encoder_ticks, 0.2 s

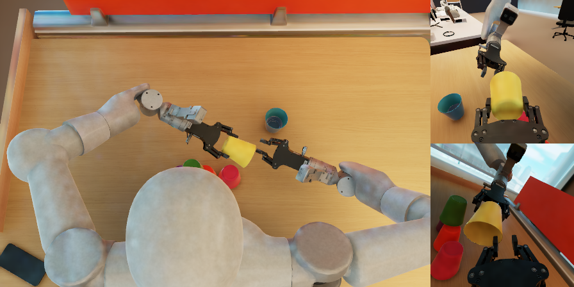R joints 62 76 -120 -97 10 -58 -19, 324 -174 209, 43 90 -3, 78 -35 52, 26. L joints -73 26 109 -71 -67 -23 -59, 331 -72 210, -41 -87 -28, -91 42 0, 59. Camera 15 -26 1257, 29 -1 -96, -1 -100 0
2749,2910,678,947,2165,1393,1833,26,1220,2349,3286,1236,1290,1789,1371,59

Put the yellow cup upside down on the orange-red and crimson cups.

2748,2905,669,1009,2186,1361,1865,26,1168,2378,3310,1163,1341,1848,1418,18
